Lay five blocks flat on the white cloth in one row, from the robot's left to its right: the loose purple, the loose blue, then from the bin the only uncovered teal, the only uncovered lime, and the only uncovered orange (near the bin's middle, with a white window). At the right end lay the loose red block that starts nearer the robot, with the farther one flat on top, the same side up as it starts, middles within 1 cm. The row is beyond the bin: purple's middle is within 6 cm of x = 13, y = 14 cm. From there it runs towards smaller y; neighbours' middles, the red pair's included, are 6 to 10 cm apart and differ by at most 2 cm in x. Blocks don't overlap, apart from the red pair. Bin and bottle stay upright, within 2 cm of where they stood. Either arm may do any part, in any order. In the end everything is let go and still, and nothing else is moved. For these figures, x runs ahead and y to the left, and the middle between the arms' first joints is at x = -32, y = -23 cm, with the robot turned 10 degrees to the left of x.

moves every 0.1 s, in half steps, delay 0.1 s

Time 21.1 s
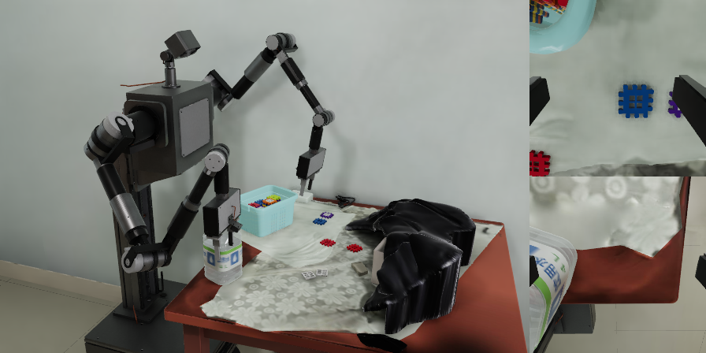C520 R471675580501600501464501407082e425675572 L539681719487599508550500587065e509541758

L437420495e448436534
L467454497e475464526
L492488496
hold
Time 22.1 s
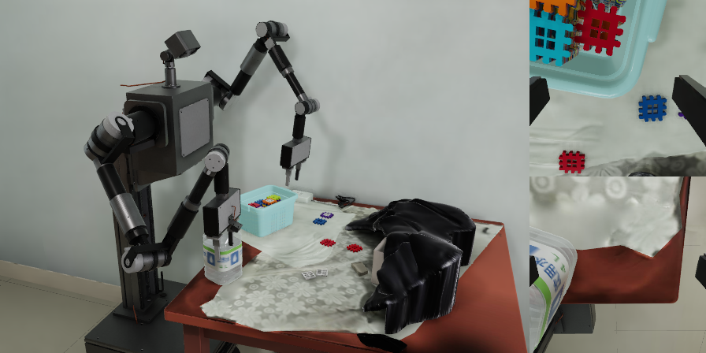C520 R471675580501600501464501407082e425675572 L525674716493600507557498582065e501531761

L427548450488530490500e505516483
L445528467490520495500e502510489
L474510488496508499500e501504496
L495502498
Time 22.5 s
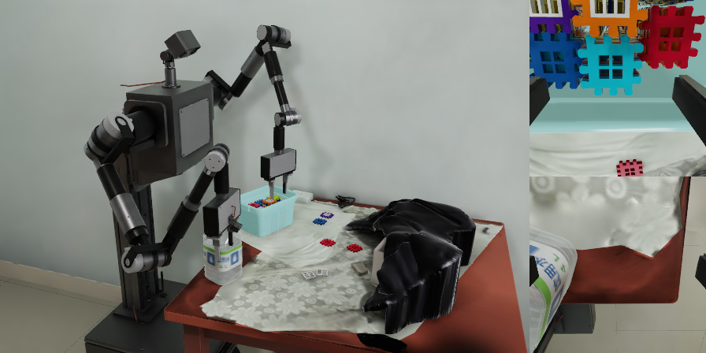C520 R471675580501600501464501407082e425675572 L513682708500600500570500571065e501534758

hold
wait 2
L502512499
L506524498
L504516499
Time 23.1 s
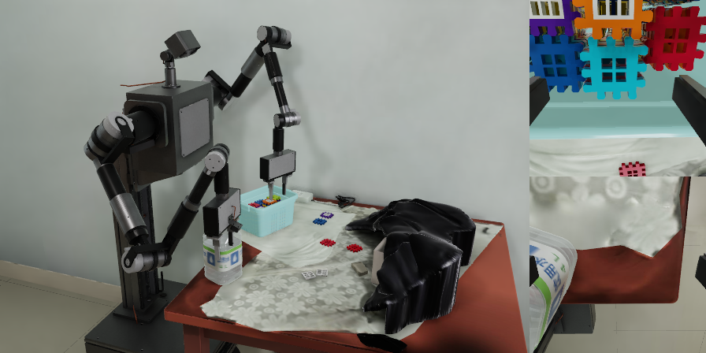C520 R471675580501600501464501407082e425675572 L513684707500600500571500571065e502535757

L500516500e522518503
L501524497e526524501
L499528498
L498528501
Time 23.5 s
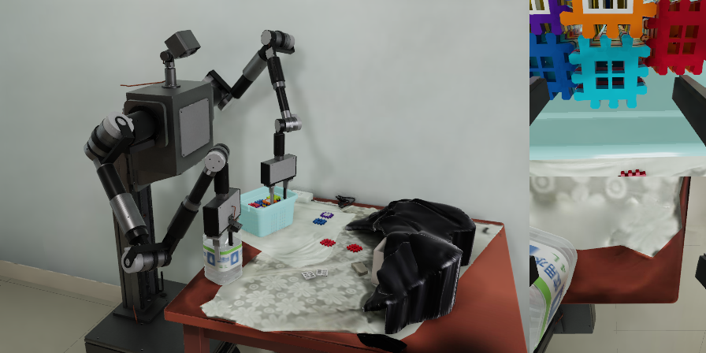C520 R471675580501600501464501407082e425675572 L514688707500600500571499570065e506539756

L498522501
L500516500
L500512500e518514504
L500508500e520512508
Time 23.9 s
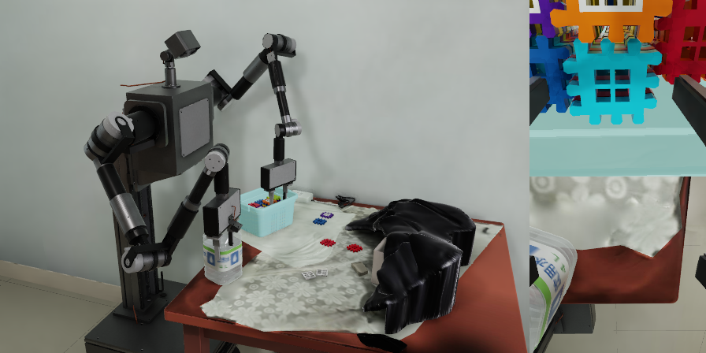C520 R471675580501600501464501407082e425675572 L514693707501600500571499570065e507542754

L499504498501500502471
L500500500501500502471
L500500500500500500492
L500500500500500500494
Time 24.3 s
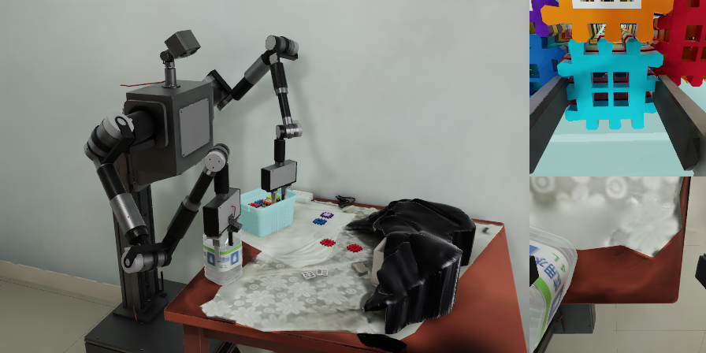C520 R471675580501600501464501407082e425675572 L514694707500600501571500570043e509543756

L499500498500500500494
L500500500500500500494
L500482500500500500504
L500464500
L500442500
L501426497
